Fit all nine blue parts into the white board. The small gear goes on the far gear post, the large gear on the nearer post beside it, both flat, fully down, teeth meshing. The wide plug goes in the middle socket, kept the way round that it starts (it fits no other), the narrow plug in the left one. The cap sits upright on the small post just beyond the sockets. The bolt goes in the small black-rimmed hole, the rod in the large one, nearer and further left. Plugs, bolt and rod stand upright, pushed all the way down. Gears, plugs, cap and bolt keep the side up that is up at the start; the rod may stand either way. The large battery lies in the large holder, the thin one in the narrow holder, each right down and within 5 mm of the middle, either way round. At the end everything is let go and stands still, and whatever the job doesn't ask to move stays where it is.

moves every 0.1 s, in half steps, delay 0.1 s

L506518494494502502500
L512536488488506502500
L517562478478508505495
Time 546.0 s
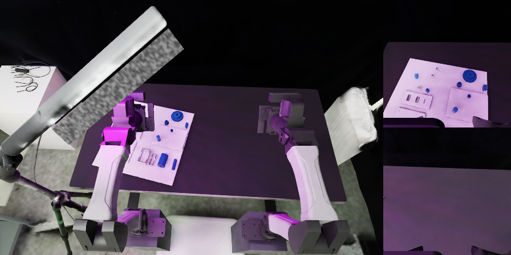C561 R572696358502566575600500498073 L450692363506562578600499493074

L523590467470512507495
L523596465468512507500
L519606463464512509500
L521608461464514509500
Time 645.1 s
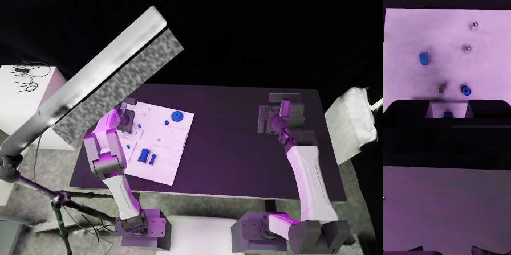C561 R572696358502566575600500498073 L422749383513591540596498474009

L496504496500500506491
L498504496
L498504496
L498504496
L498504496
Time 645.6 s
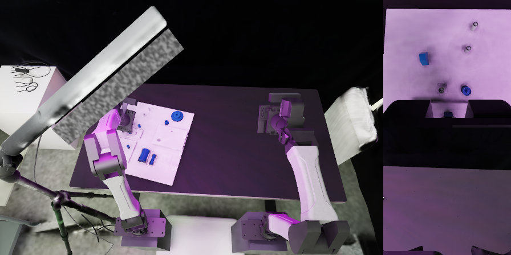C561 R572696358502566575600500498073 L422749383512590541596499474009

L498504496
L498504496
L498504496
L498504496
L498504496498498500518
L498504496498498500518
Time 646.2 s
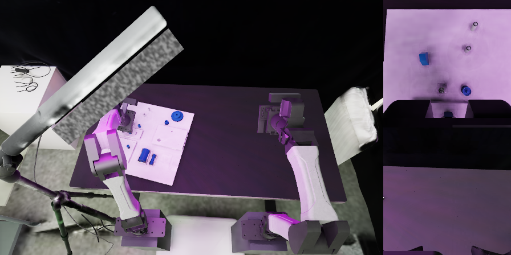C561 R572696358502566575600500498073 L422749383511590541596500474010

L498502496498498500516
L510504494498502494500
L512504494498502494500
L510504494498502494500
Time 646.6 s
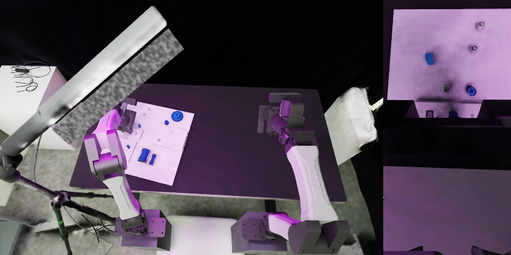C561 R572696358502566575600500498073 L421749384508590542597503475027

L508504494
L508504496
L506470502502502496500
L504438508506502498500
L501424528506500498500
L494410560512496502500
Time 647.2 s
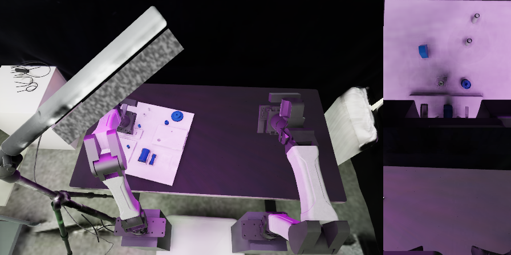C561 R572696358502566575600500498073 L422749379511593535597499475026

L483410609522492503505
L483432623520488503505
L487460610514488504500
L491476596510488504500
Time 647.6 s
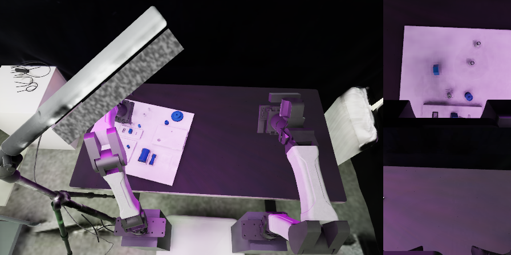C561 R572696358502566575600500498073 L421739390510592538597499478031

L488476586512488506500
L486472578514490506500
L488470568514492506500
L490470556512494506500
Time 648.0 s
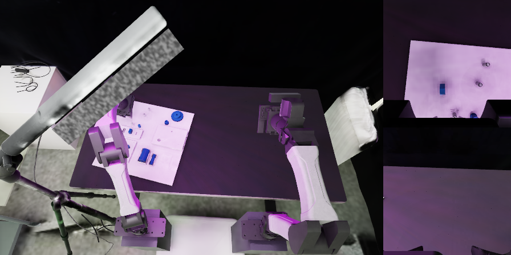C561 R572696358502566575600500498073 L420740399509592538598498482031

L491480544512496506500
L493486538512496506500
L493492536510498506500
L493496536510498506500
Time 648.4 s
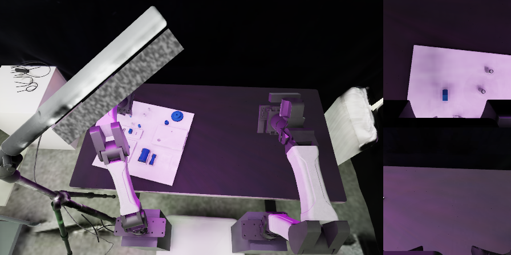C561 R572696358502566575600500498073 L420741401508592538599498484031

L495496538510498506500
L495492538512498506500
L493482538514498508500
L493476538514498508500
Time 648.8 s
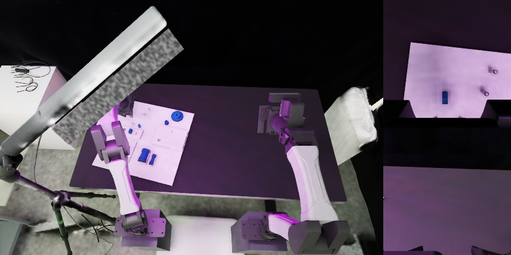C561 R572696358502566575600500498073 L420744402509593536599497484031

L493476534512498506500
L493476534512498506500
L495476534512498506500
L495476532512498506500
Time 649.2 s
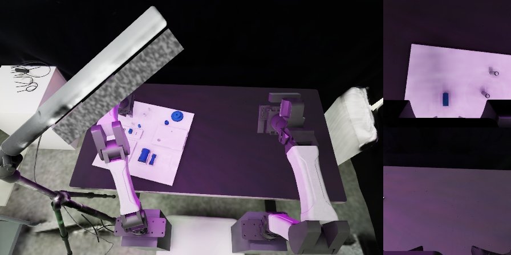C561 R572696358502566575600500498073 L419744402508593537599498484031

L495478526512500506500
L497484518508500504500
L496490508
L498492504
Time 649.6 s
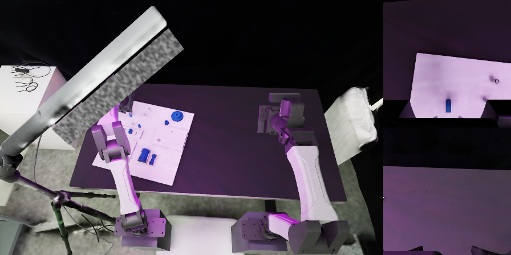C561 R572696358502566575600500498073 L419742406506591541599501484031

hold
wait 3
L502514502
L504522506
L504526508
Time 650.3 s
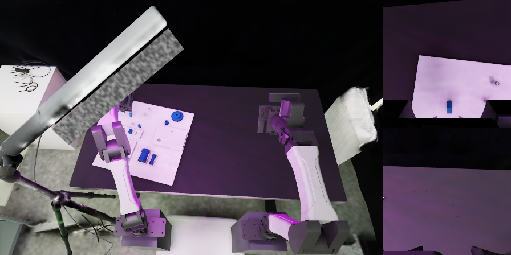C561 R572696358502566575600500498073 L419741407505590542599502485031

L504534504
L502532502
L502530502498498498500
L502526498
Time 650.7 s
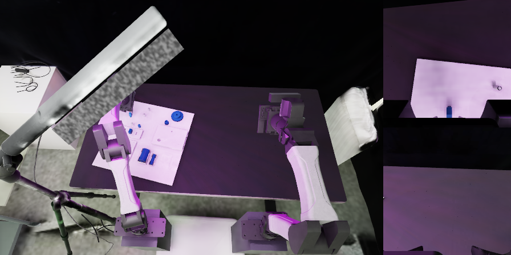C561 R572696358502566575600500498073 L419743409505590544599502484031

L502534494494498498500
L502538492494498498500
L502536492494498498500
L504530490494498498500
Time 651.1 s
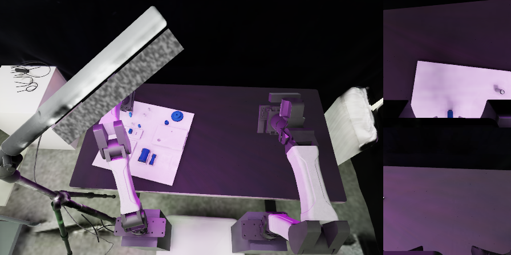C561 R572696358502566575600500498073 L419745409505590544599502485031

L504526488494500498500
L504526488494500498500
L504524488494500498500
L502522490
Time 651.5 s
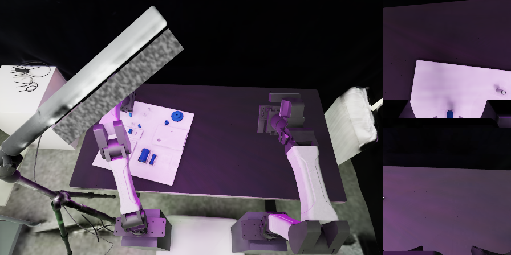C561 R572696358502566575600500498073 L419746409505590544599502485031

L502518492
L502512494
L502508498
hold
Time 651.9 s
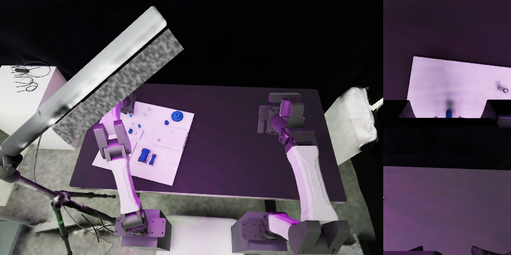C561 R572696358502566575600500498073 L419748408505591542599501485031

hold
hold
hold
hold
L500498500500500500469
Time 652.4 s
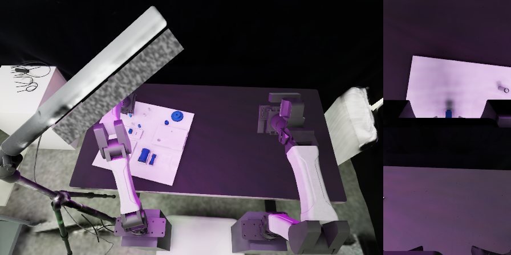C561 R572696358502566575600500498073 L419749408505591542599501485031

L500498500500500500469
L500498500500500500483
L500498502500500500493
L500498502500500500493
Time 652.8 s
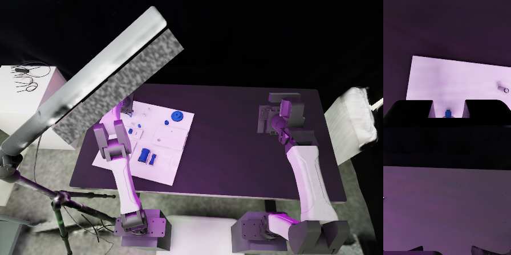C561 R572696358502566575600500498073 L419749408505591541599501485007

L500498502500500500493
L496464504504500500493
L492432508506500502493
L484414482502504496493
L473406461500508490493
L470434435492512486493
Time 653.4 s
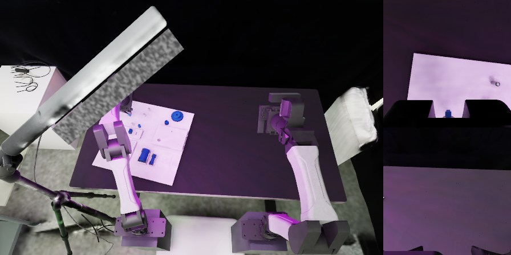C561 R572696358502566575600500498073 L420744404508593536599498484007

L460442433494512484493
L460444439498514486493
L475444461506512490493
L483452464506514492493
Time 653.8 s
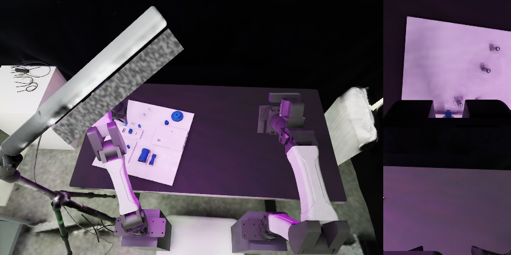C561 R572696358502566575600500498073 L416743392518596523597486483007

L485462460504512490493
L487468456500512490493
L481468465504508494493
L481474481506506498493
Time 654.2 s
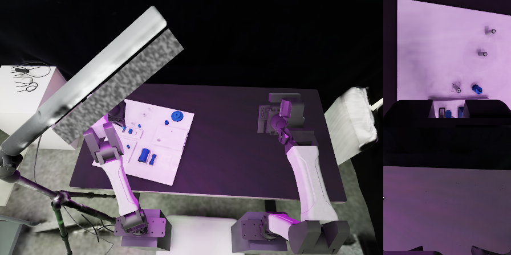C561 R572696358502566575600500498073 L415744386525595518596479479007

L488476490508506500493
L492478498510504500493
L492482498508504500493
L490484498508502500493
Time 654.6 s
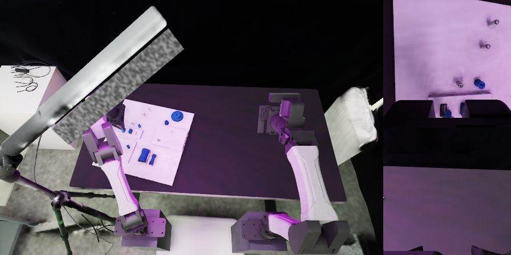C561 R572696358502566575600500498073 L414746384526595516595478478007

L490486498508502500493
L490492498508502500493
L490488496506502500493
L490488496
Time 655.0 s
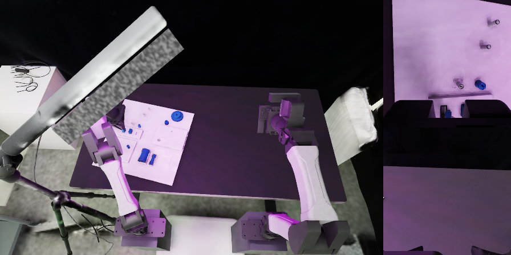C561 R572696358502566575600500498073 L414746384527595517595477478007

L490488496
L490488496
L490488496
L490488496
L490488496
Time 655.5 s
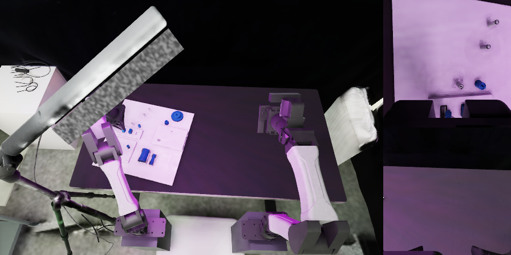C561 R572696358502566575600500498073 L414746384527595517595477477007

L490488498
L492488498
L494488498
L496488500
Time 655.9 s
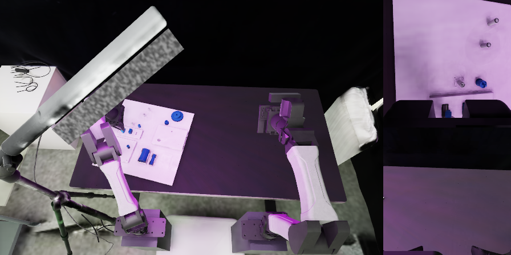C561 R572696358502566575600500498073 L414746384528594518594477476007

L498488502
L498488504
L500492504
L500494504
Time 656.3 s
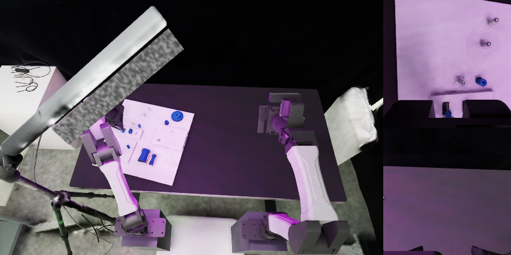C561 R572696358502566575600500498073 L413745384527595518594478476007

L500496502
L500496504
L502496504
L500496504
L500496504
L500496504
L500496502
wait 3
L504502504
L506506508
L504510506
L502514506
L502518504
L502522502
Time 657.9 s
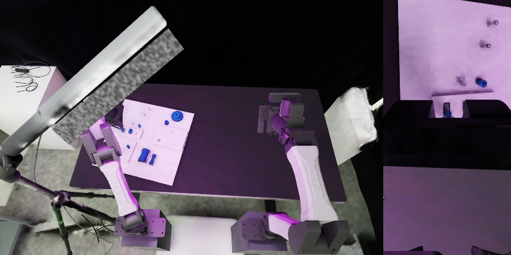C561 R572696358502566575600500498073 L413745384526594520595479476007

L504518500
L504516496
L506516494
L506516494
L506516494
L504516494
L506516494
L506516494
L504516494
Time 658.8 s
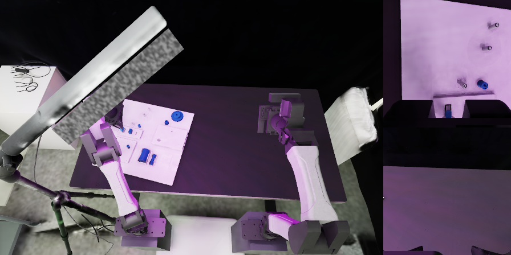C561 R572696358502566575600500498073 L413745385526594521595479476007

L504514494
L504512496
L504510498
L502510498
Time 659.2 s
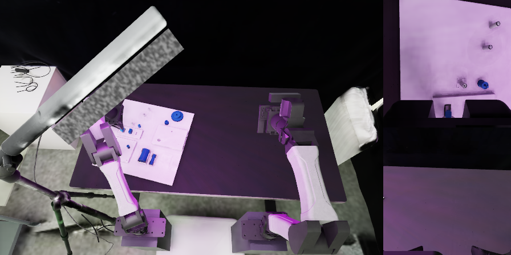C561 R572696358502566575600500498073 L413746385526594520595479477007

L502510498
L502508498
L502508500
L502506500
L502506500
L502506500
L500506500
L500506500
L500504500
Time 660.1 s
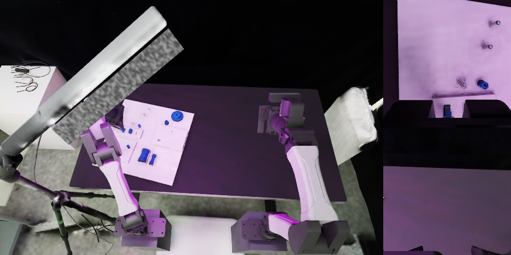C561 R572696358502566575600500498073 L413746385527594519595478476007

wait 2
L494504500
L488506500
L486506502
L486506504
L486506506
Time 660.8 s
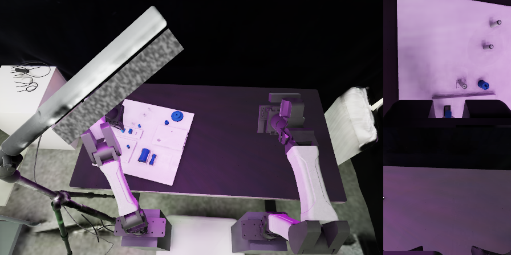C561 R572696358502566575600500498073 L413747385527594519595478477007

L486506506
L490504508
L494504510
L494504510510500508493
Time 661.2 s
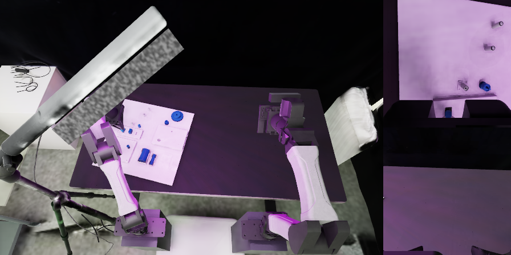C561 R572696358502566575600500498073 L413747385527594519595478477007

L492504508518500515493
L494502500525500521493
L494502500527502525493
L496502498527502525493
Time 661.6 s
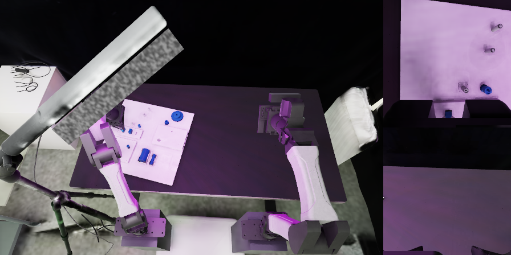C561 R572696358502566575600500498073 L413748386522593528596484476007

L496502498527500525493
L496498496519500519493
L498498496508500512493
L498498496502500506493
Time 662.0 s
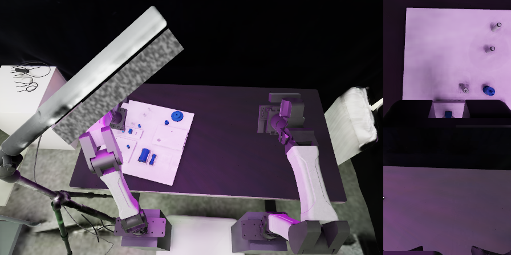C561 R572696358502566575600500498073 L414749386513591540597498474007

L500500494
L500500494
L500500494
L500500494
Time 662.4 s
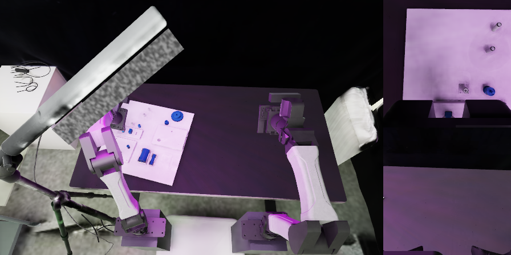C561 R572696358502566575600500498073 L414749386512591540597499474007

L500500494
L500500494
L500500494
L500500494
L500500494
L500500494
L500500494
L500500494
L500500494
L500500494
L500500494500500504517
L500500494500500504517
L498500494500500504516
L504500490
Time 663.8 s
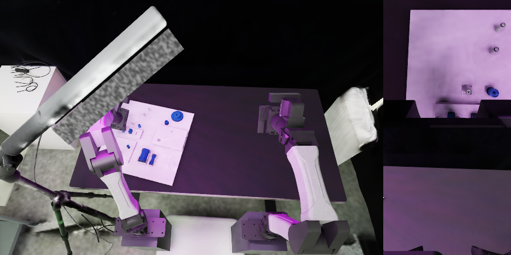C561 R572696358502566575600500498073 L413749386509591541597502474025

L504500490
L504500490
L502466498502500500500
L498434504506500502500
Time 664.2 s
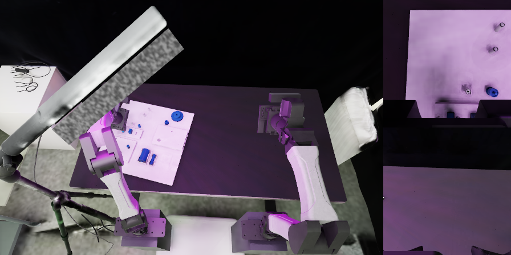C561 R572696358502566575600500498073 L413749386509591541597502474024

L506414514508494502500
L511396534514488504500
L525406553514474506506
L538426557512462506506
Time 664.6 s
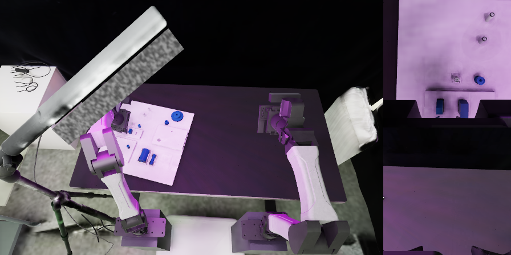C561 R572696358502566575600500498073 L416746381510594534597498476025

L545444553508454504509
L545452547504450504500
L523458543508460504500
L517474544508464504500
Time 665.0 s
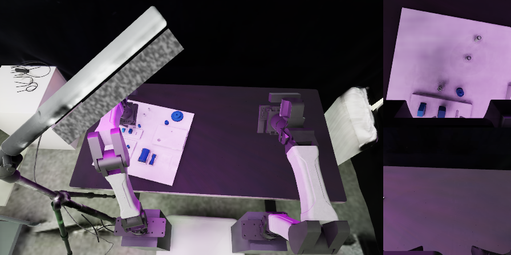C561 R572696358502566575600500498073 L426740385503594533600499493035

L515488536506468502500
L517492538506472502500
L513488536508480500500
L505490534508486500500
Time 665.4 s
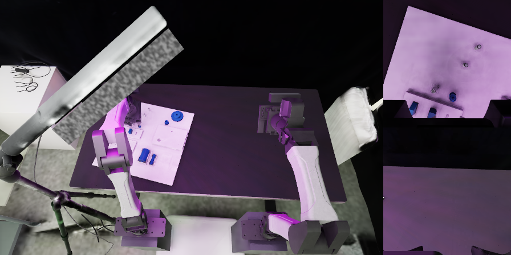C561 R572696358502566575600500498073 L430740386497595532600501506035

L499492530508490500500
L499498530508492500500
L501500528508494500500
L503504528506496500500
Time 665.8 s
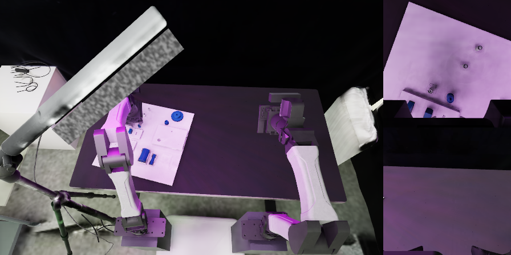C561 R572696358502566575600500498073 L431741387496595531599501510035

L505508524506498500500
L503506524
L501502522506498500500
L499500520
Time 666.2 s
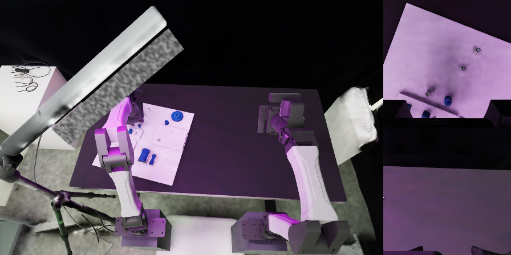C561 R572696358502566575600500498073 L432742388496595532599501510035

L497500518
L497500518
L497502518
L496500516
L496496514
